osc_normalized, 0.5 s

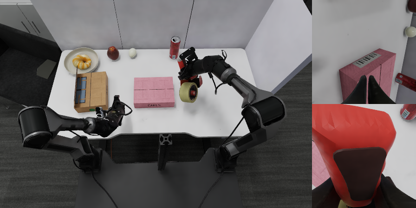R 358 -123 210, 44 36 -82, 64 -77 1, 32. L 226 174 117, 75 -9 -66, 66 2 75, 0. Camera -187 14 934, 46 -1 -89, 0 -100 1

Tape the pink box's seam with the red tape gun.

[0.008, 0.210, 0.100, 0.439, 0.069, -0.352, 1.00, 0.000, 0.000, 0.000, 0.000, 0.000, 0.000, 1.00]
